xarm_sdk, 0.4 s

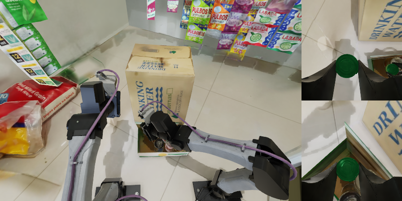R 256 82 146, 59 59 -55, 71 -70 1, 34. L 293 214 300, 82 -10 -57, -13 -99 -1, 33. Camera -81 65 797, 63 -1 -78, -5 -100 -2
right.set_servo_cartesian([255.7, 82.4, 145.8, 179.0, -56.3, 46.4])
right.set_gripper_position(328)
left.set_servo_cartesian([293.1, 213.8, 299.8, -178.7, -55.4, -8.8])
left.set_gripper_position(325)

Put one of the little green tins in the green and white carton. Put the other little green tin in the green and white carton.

right.set_servo_cartesian([248.7, 84.4, 104.2, 179.8, -53.6, 46.3])
right.set_gripper_position(458)
left.set_servo_cartesian([261.5, 208.7, 252.4, -178.5, -54.1, -10.4])
left.set_gripper_position(225)
